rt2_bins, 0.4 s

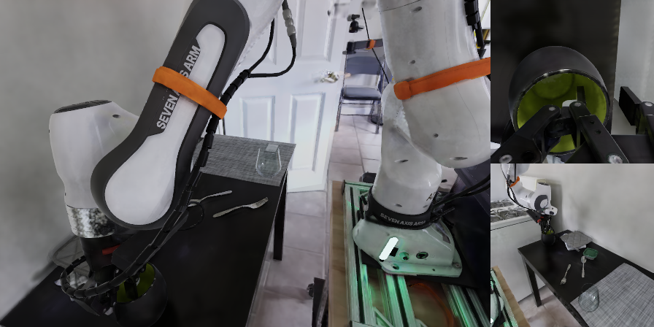R 478 343 102, 0 22 -97, 0 97 22, 40. Camera 182 496 534, 28 -80 -53, -95 -30 -4

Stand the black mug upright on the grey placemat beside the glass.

0 128 128 128 128 129 128 255
